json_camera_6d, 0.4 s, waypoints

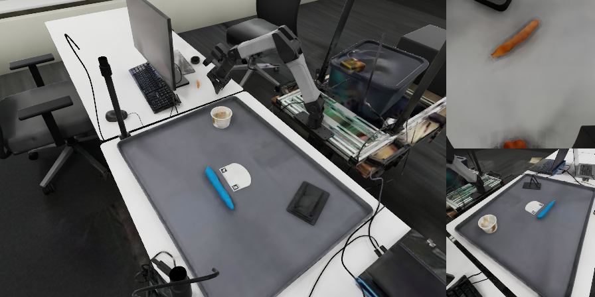R -18 -307 1386, -46 39 80, 51 -62 60, 43. Camera 799, 2 -69 -73
{"arm": {"position": [-0.018, -0.307, 1.386], "rotation": [-0.733, -0.675, -0.084, 0.506, -0.623, 0.597], "gripper": 0.043}}

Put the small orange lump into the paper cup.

{"arm": {"position": [-0.026, -0.309, 1.387], "rotation": [-0.716, -0.690, -0.107, 0.506, -0.619, 0.601], "gripper": 0.027}}
